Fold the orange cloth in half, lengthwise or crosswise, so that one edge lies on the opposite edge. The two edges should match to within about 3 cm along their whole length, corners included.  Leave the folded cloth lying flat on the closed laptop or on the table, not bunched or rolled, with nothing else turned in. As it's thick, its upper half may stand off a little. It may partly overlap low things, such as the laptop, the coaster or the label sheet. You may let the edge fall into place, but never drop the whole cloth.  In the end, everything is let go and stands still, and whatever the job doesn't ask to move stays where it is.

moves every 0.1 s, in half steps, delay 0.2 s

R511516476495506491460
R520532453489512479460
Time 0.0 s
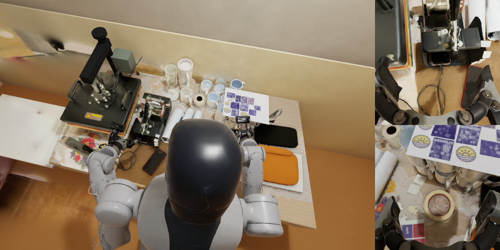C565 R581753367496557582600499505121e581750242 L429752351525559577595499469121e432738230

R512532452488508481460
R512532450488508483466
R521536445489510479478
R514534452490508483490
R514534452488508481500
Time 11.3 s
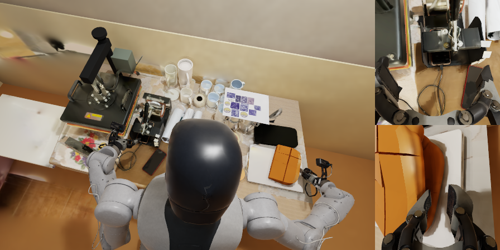C565 R679788312483572567591538483034e624722230 L429752351525559577595499469121e432738230

R533420508506502499517
R521412491502500488519
R507416475495498478512
R493420465493498477507e483478430
R493422463493498477500e480478436
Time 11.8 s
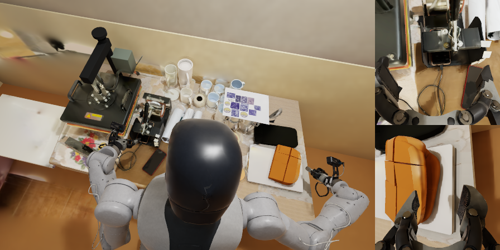C565 R684772309488575565593531482068e626718226 L429752351525559577595499469121e432738230

R495452478498498486500
R500478498
R503490506
R503486510
R503486510
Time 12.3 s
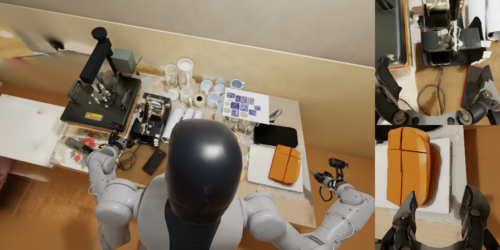C565 R683765304495579561596521481069e623715217 L429752351525559577595499469121e432738230

R501488508
R501494506
R501496504
hold
hold
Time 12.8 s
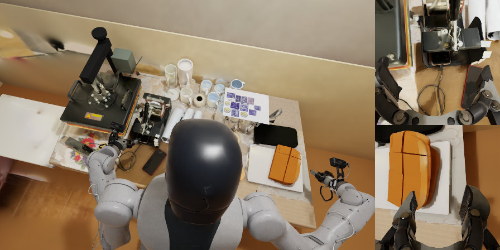C565 R683763304495578563596521482069e623715217 L429752351525559577595499469121e432738230

hold
hold
hold
hold
hold
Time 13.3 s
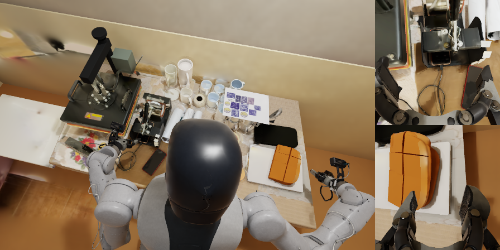C565 R683763305495578563596521482069e623715217 L429752351525559577595499469121e432738230

hold
hold
hold
hold
hold
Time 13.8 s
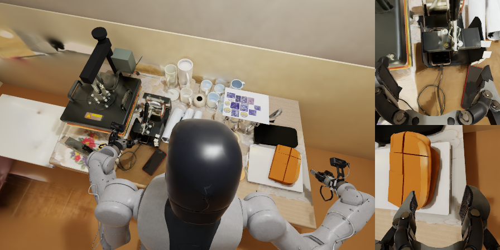C565 R683763305495578563596521482069e623715217 L429752351525559577595499469121e432738230

done
